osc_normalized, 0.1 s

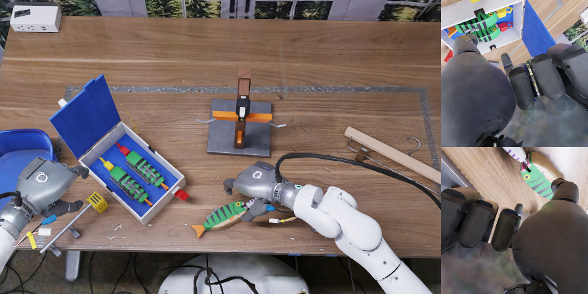R 394 -1 77, -3 9 -100, -90 -43 -1, 59, tips -79 -127 228, -78 -198 230, -35 -148 128, -15 -150 123, 1 -156 118. L 390 356 205, 24 -4 -97, 96 -13 25, 48, tips -61 142 222, -61 199 222, -27 155 120, -5 155 118, 13 161 109. Camera 53 51 1195, 40 -1 -92, -1 -100 0

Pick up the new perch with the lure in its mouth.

[-0.005, 0.008, -0.018, -0.002, 0.011, 0.010, -0.28, 0.000, 0.000, 0.000, 0.000, 0.000, 0.000, 0.000, 0.000, 0.000, 0.000, 0.000, 0.000, 0.000, 0.000, 0.000, -0.002, -0.001, 0.004, 0.002, -0.001, -0.015, -0.05, 0.000, 0.000, 0.000, 0.000, 0.000, 0.000, 0.000, 0.000, 0.000, 0.000, 0.000, 0.000, 0.000, 0.000, 0.000]
